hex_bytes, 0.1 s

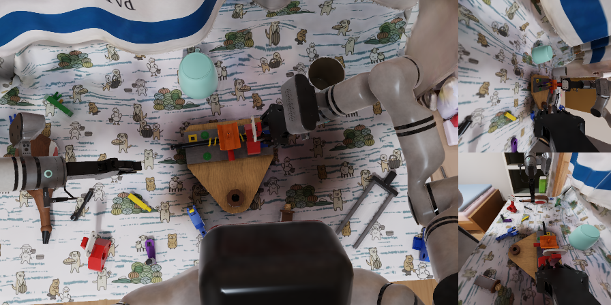R 69 864 222, -60 79 -7, -13 0 99, 20. L -193 816 137, 78 60 15, 60 -80 8, 20. Camera 964, 0 98 20, 100 0 0

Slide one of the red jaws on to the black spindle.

8087FD80B800800800FFF800800800800800800B15
